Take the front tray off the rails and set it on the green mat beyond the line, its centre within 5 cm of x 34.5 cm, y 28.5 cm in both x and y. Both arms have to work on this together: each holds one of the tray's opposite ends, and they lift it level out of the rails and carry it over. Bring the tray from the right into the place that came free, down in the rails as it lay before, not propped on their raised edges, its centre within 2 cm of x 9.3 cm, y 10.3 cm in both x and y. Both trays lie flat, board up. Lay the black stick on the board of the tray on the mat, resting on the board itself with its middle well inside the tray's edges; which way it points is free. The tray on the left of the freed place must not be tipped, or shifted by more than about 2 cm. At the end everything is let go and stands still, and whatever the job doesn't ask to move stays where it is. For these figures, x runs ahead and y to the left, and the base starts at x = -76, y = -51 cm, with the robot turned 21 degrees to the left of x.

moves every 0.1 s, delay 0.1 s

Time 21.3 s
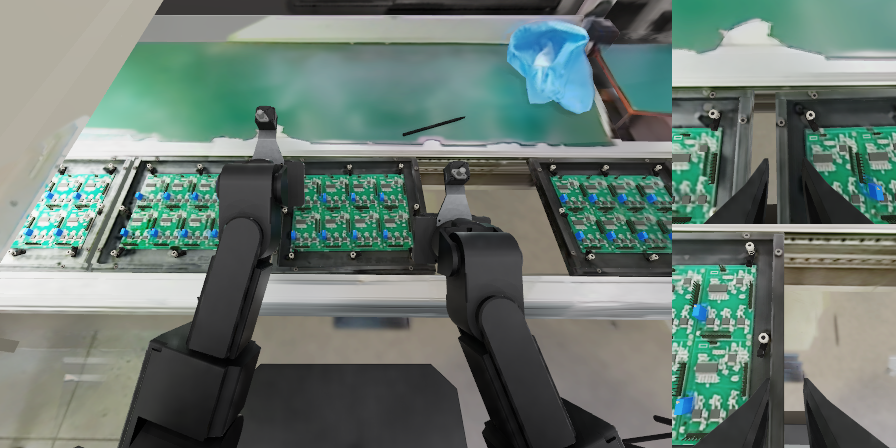C559 R539611314500575566600500500026e572608220 L476607335501575566600500498025e446608240

R496503502 L498513495e493500495
R494503503 L498515495e492500494
R494503503 L498515494
R495503503 L501511494
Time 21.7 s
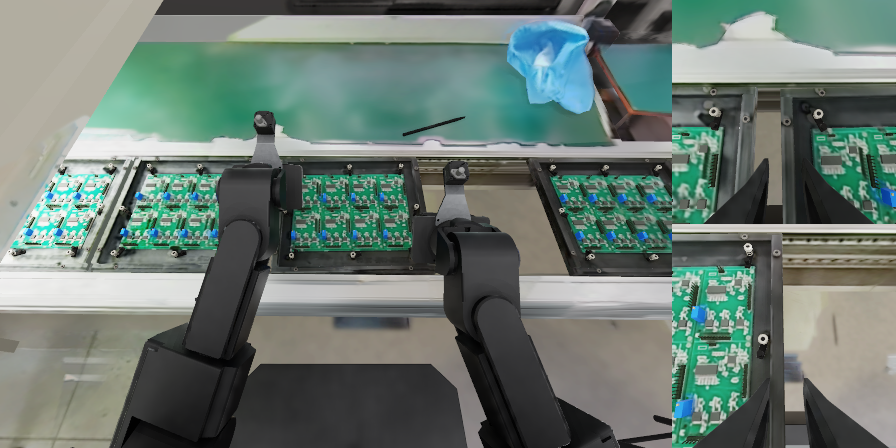C559 R539611314501575566600499498025e571609220 L475608335500575566600500499025e444608240

R496504502 L501508494
R496504502 L501507494
R496504501 L501506495
R496504502 L501505496
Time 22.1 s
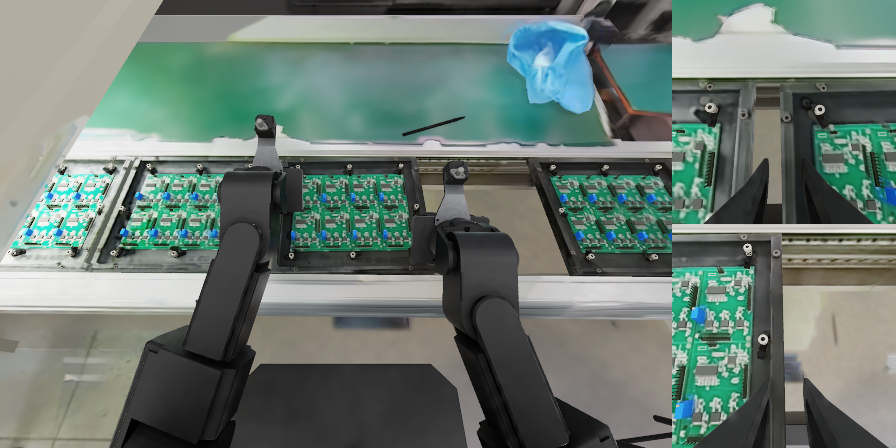C559 R539611314502575566600499498025e571609220 L475610334500576565600500499025e444608239

R496504502 L501502498
R496504502 L501502499
R496504502
R496504502
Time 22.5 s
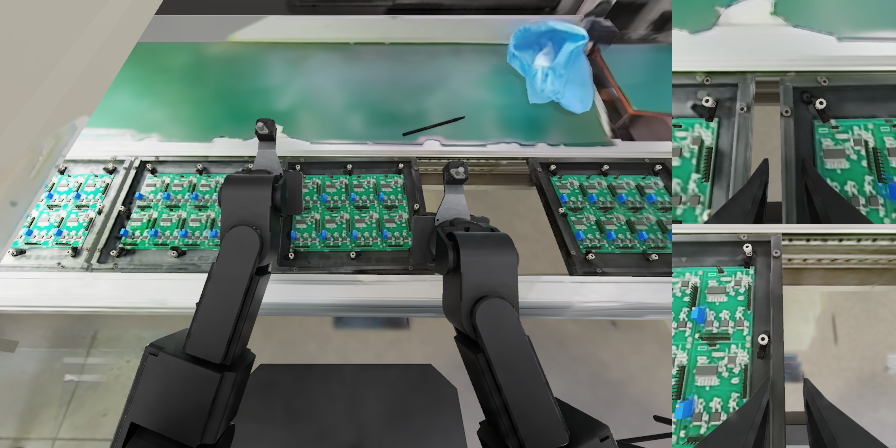C559 R539611314502575566600499498025e571609220 L475611334501576565600500499025e444608239

R496504502
R496504502499500501475 L501500500500500500475
R496504502499500501475 L501500500500500500475
R501503502499501500489 L499500500500499501490
R501503502499501500490 L498500500501499501491
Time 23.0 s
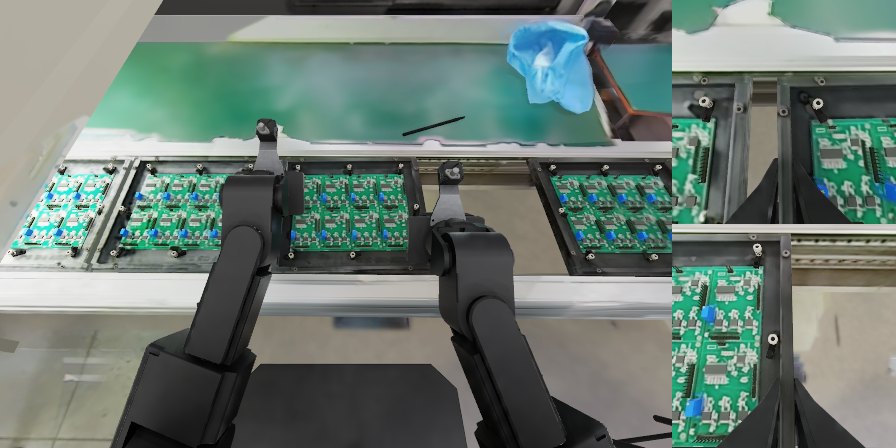C559 R537611314500575566600500500010e570609221 L475611334501576565600500499011e444608239

R501503502499501500490 L499500500501500500491
R501503502499501500490
R499494505 L500494504
R498486509 L501486509
R497478510 L501477511
R498471511503501501490 L500471510
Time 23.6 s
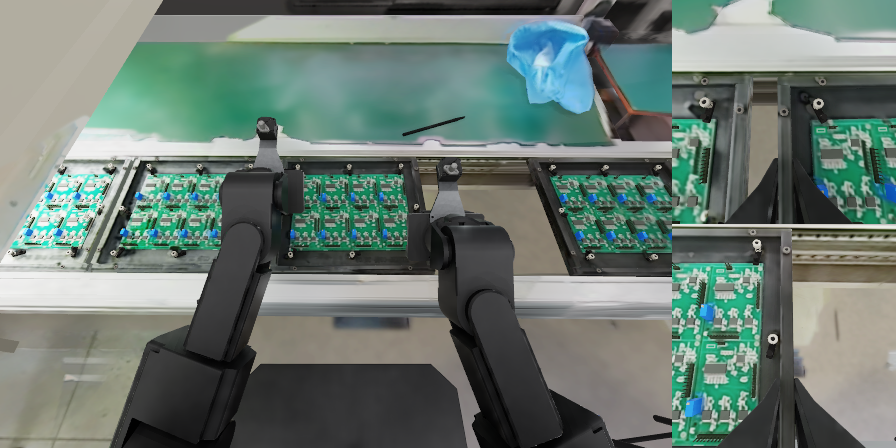C559 R537610314501578562600499499010e569609223 L475610334501577563600500499011e444608240

R499468509505501501490 L501467508504500500491
R500464508507501501490 L501462507506500500491
R500466505507501501490 L502463504507500499491
R501469502507501501490e489501504 L502467501506500499491
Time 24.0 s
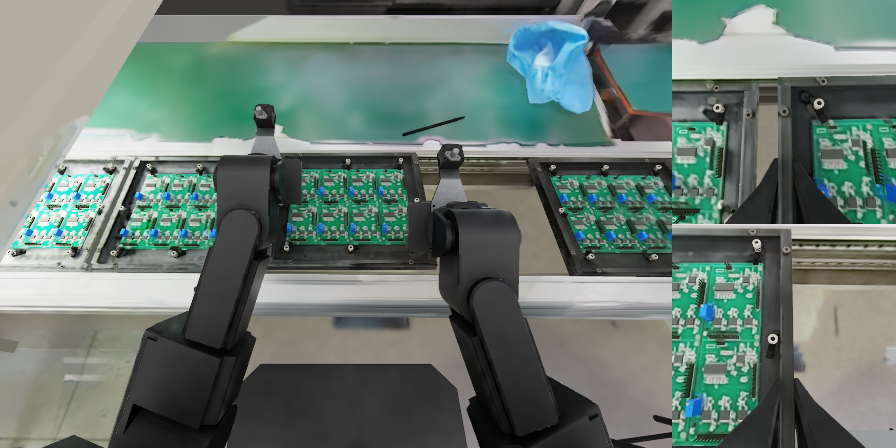C559 R536605314501580560600499499010e568609227 L474605334499579561600501499011e444607244

R501476502506501501490e489501502 L502475502506500499491
R502482504506502502490 L502479505506501499491
R501486504505501502490 L503483504504501499491
R501486504505501501490 L503484505505501499491
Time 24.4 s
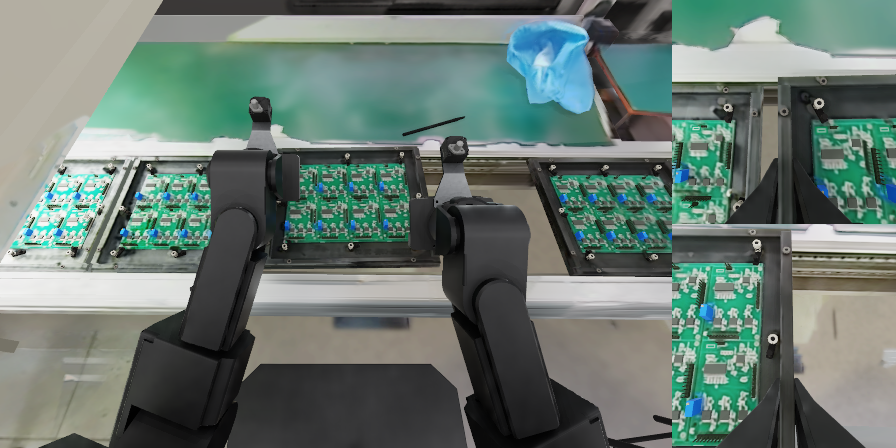C559 R536602313501579561600499500010e566609227 L474602333499579561600501500011e444607244

R502486504505501501490 L503483505505501499491
R501486504505501502490 L503484504504501499491
R501489504504501501490 L502486505504500499491
R501493503 L502492503
R501495503 L502496501
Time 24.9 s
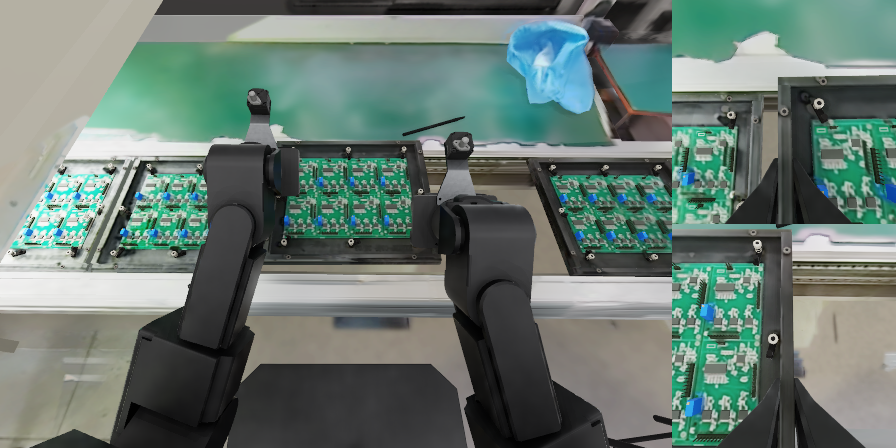C559 R536599314501577563600500500010e565609227 L474599334500577564600501499011e444607246

R501496502 L501498501
R500498501
hold
hold
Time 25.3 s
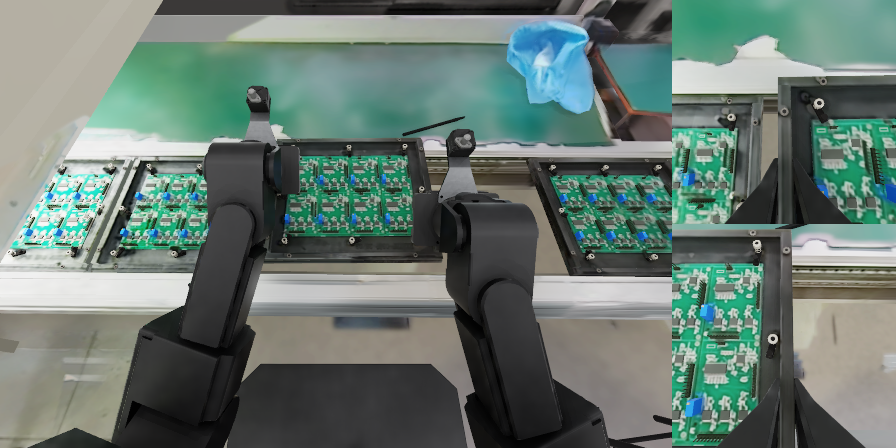C559 R537598314501577564600499499010e565609228 L475598334500576564600501499011e445606246

hold
R497498508 L498499506
R495497514 L496498513
R491497526 L492498525
R489499532 L490502531
R487500534 L487502534
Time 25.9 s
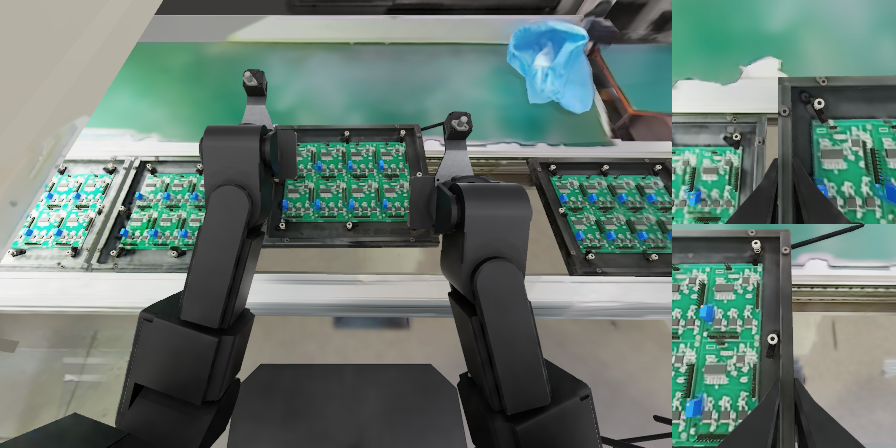C559 R535596321501575566600499499011e563609235 L473595341500575566600500500011e445605252

R486501534 L485502533
R485503533 L485504533
R485504534 L484504533
R485505534498500501490 L484506533498500501491
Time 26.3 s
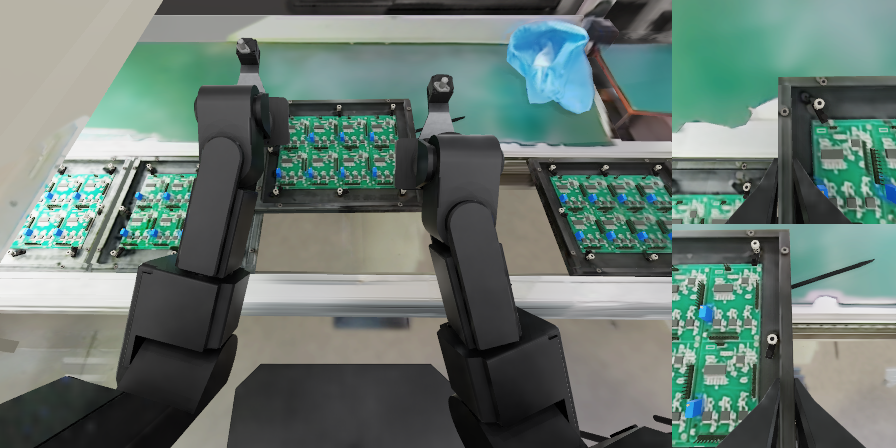C559 R532593335502575566600499498011e559606248 L470593355500575567600500500011e443600262

R485507534499500500490 L484506534
R485509533 L485508533499500501491
R485509534499499500490e501488529 L484509533
R486508534e504486530 L483509532499500501491
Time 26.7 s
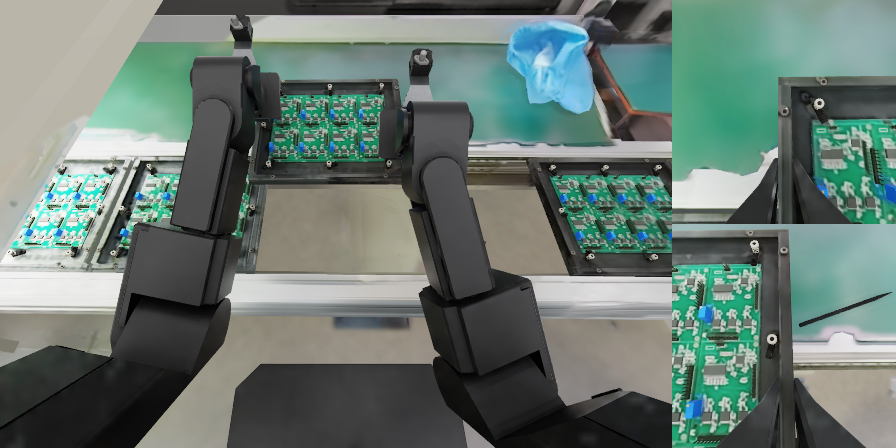C559 R528593348502574567600501497011e556603259 L466592369500573568600500499011e441595271

R488506534500498498490 L483508533
R488507534 L483509532
R487508533499499499490 L483509532498500501491
R483507533e499481530 L483508532
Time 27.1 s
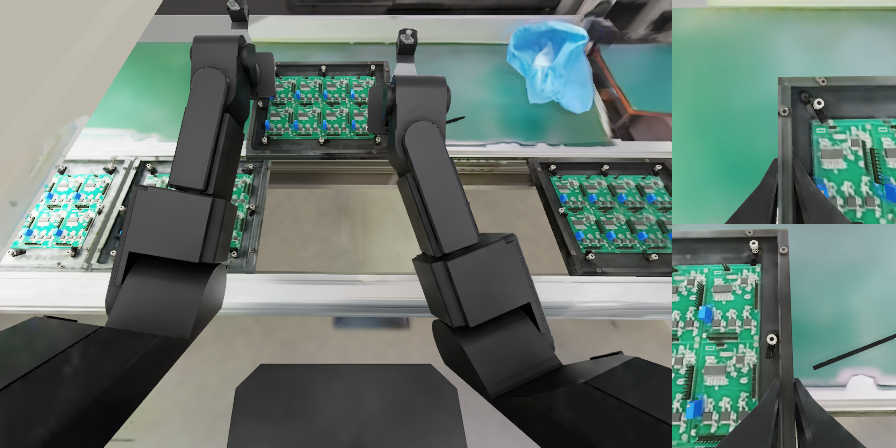C559 R524593362502572569600500497011e555598269 L462592382501571570600500499011e440589280

R484507533499499499490e501479531 L483508532498499500491
R488505535501498496490 L482510532499499500491
R489507533 L484511531
R492509518 L486513517496499500491
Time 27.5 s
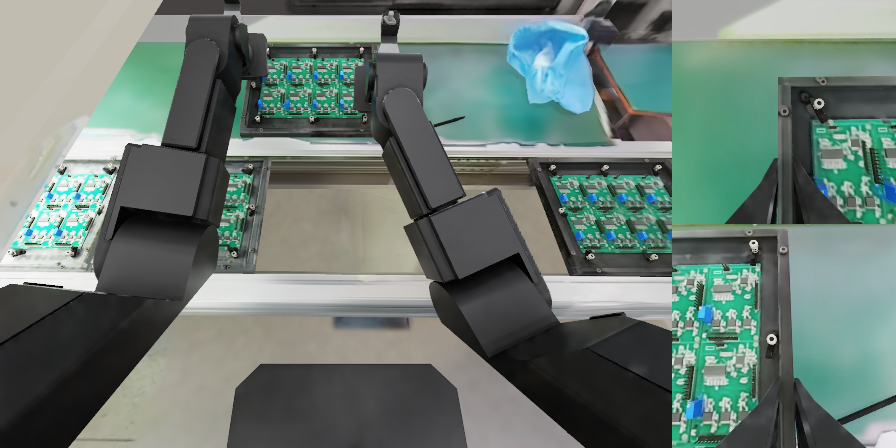C559 R520594376501571571600501497011e554591280 L458591396500569572600501499011e439581288

R491512514e502487515 L486517513496499500491
R491516514e503488514 L487519514
R494514516499499497490 L488520513
R495513510 L490518508
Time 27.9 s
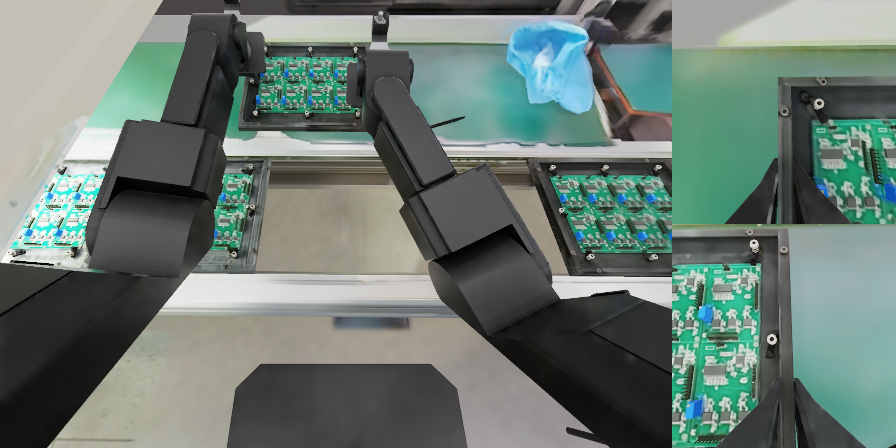C559 R517598382501571570600501498011e554586285 L455595403499570571600501499011e439576293

R496513506 L491519504
R496513503e505494507 L492518502
R497510503e507493508 L493516501
R500505505501498497490 L494512502
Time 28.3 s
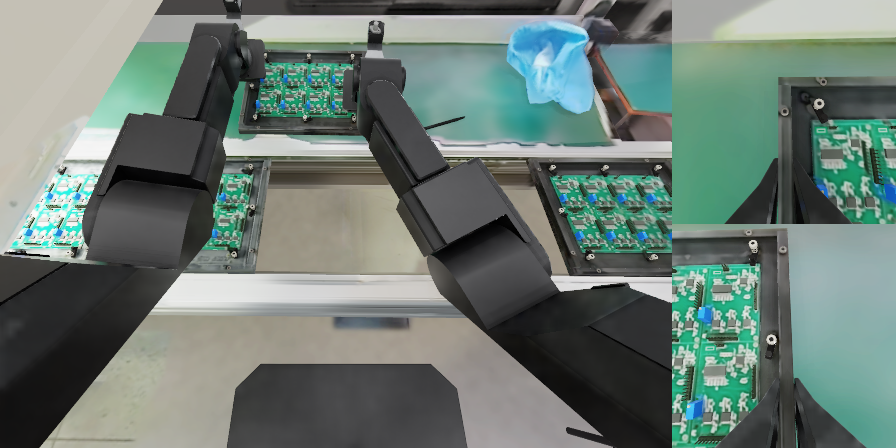C559 R516603384501572569600502497011e553584287 L454600405499571570600502499011e439574294

R500505504 L495510502
R501507503 L495512500
R501510501 L496515498
R501511500e506496504 L496514498
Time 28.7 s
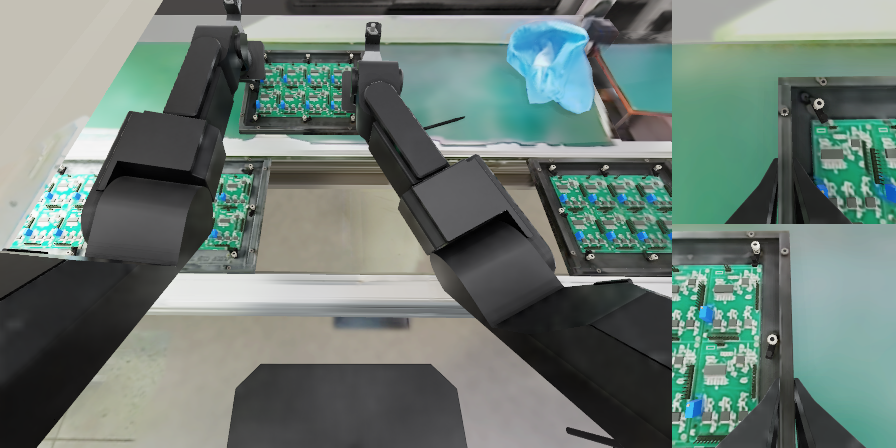C559 R515603386501571571600501498011e554584288 L453600406499570571600502499011e439573295

R501510499e506496504 L496513497
R502509499498499497490 L497512497
R502510498 L497511497
R502510498 L497511497
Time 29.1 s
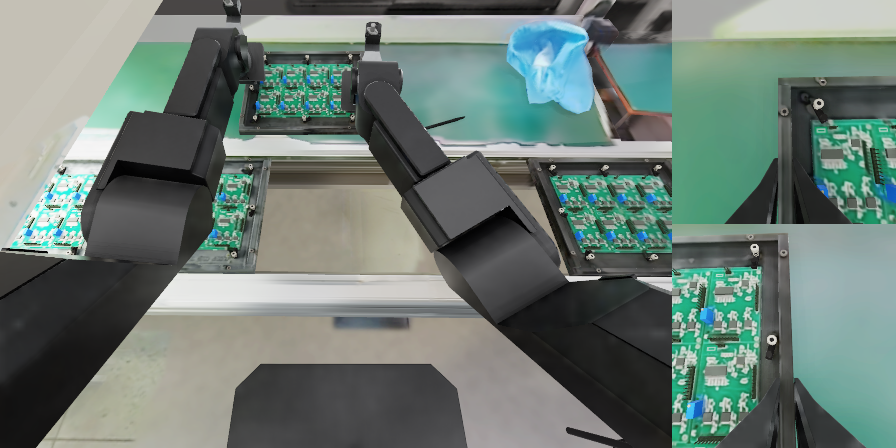C559 R515603386500570571600502498011e555583289 L453601406499570571600502500011e439573295

R502510498 L497511497
R502510498 L497511497
R502510498 L497510497
R502510498498500498514 L497510497498500499514
R502510498498500499513 L497509497499500499514
R501510498497499499511 L497509497498500499512
R501514495496499499500 L495509497
R503514495497500499500 L495508497
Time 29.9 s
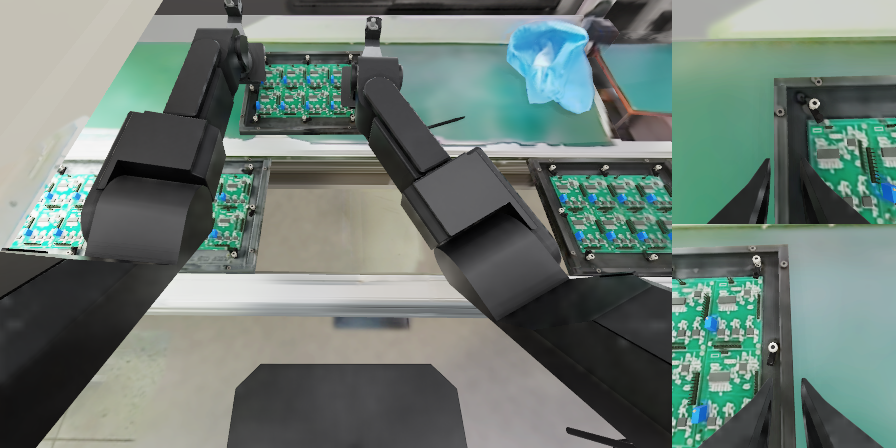C559 R515602387501570572600501498022e555582289 L454601406501570571600501498023e439573295

R502511496 L496507498
R502508497 L497505498
R501500497 L497492499
R501491498 L499477500
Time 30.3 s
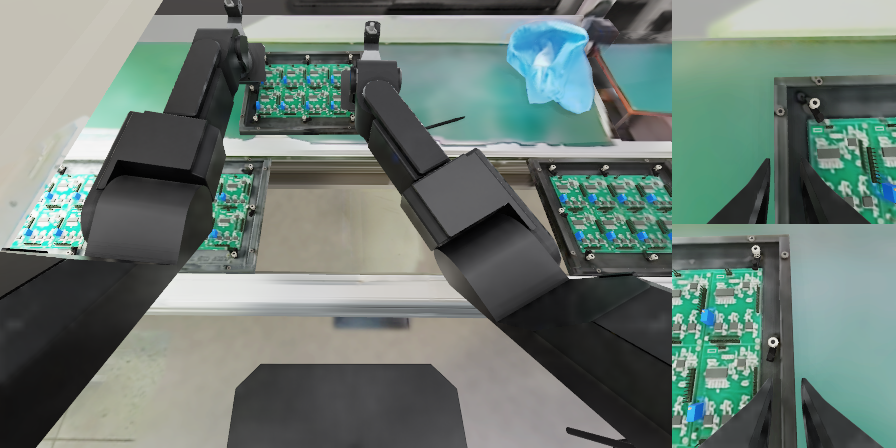C559 R515603386501571571600501498022e555582289 L454602406501571570600501498023e439573295

R500476501 L504466497501501500500
R501464503 L506460495502503500500
R510462502503500500500e516489510 L508470489502504500500
R518468498504500500500e524493506 L506483484501504501500
